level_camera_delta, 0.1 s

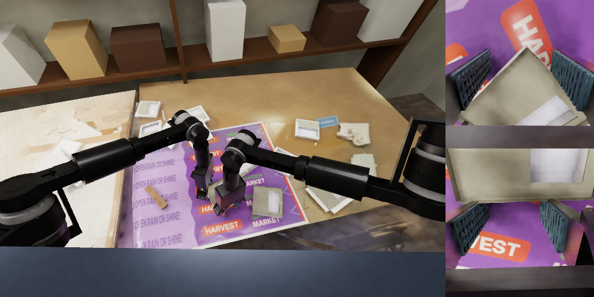R 24 804 295, 1 100 0, 86 -1 50, 53. L -66 798 373, 0 100 0, 26 0 97, 60. Base. Camera 817, 0 81 59, 100 0 0

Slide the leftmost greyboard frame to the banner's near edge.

R500500500500500500501 L500500500500500500496 B500500500
